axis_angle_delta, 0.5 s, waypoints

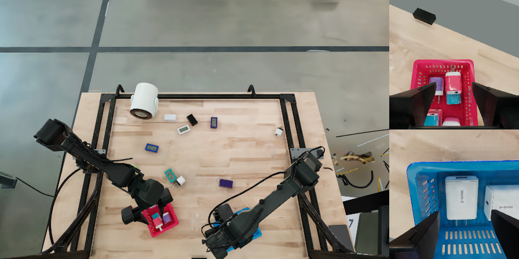R -266 -113 68, 0 0 -100, 39 -92 0, 46. L -225 170 89, -56 -28 -78, -45 89 0, 53. Camera -292 21 1027, 43 0 -91, 0 -100 0

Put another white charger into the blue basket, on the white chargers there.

right position: 0.0 0.0 2.3; gripper: 5.3
left rotation: 0.18 0.62 -0.76 0.1; gripper: 5.4
